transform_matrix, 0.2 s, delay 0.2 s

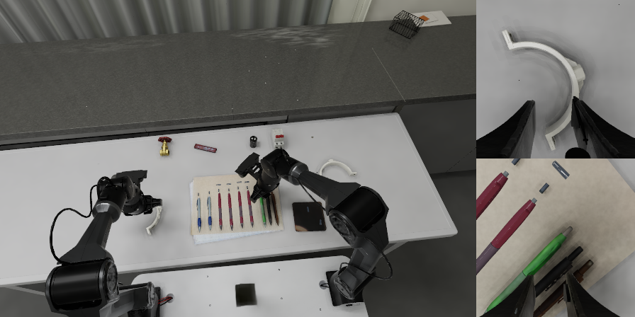R 290 -90 58, 3 1 -100, 70 -71 1, 20. L 261 294 87, 27 1 -96, 2 -100 0, 29. Camera -109 9 942, 52 -2 -85, -8 -100 -2
right matrix: 0.712 0.702 0.028 0.290 0.702 -0.712 0.014 -0.090 0.029 0.010 -1.000 0.058; gripper: 0.020
left matrix: 0.963 0.020 0.268 0.261 0.019 -1.000 0.006 0.294 0.268 0.000 -0.963 0.087; gripper: 0.029

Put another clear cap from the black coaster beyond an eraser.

right matrix: 0.854 0.520 0.021 0.278 0.520 -0.854 0.003 -0.134 0.020 0.009 -1.000 0.056
left matrix: 0.964 0.020 0.267 0.261 0.019 -1.000 0.007 0.295 0.267 -0.001 -0.964 0.087; gripper: 0.030
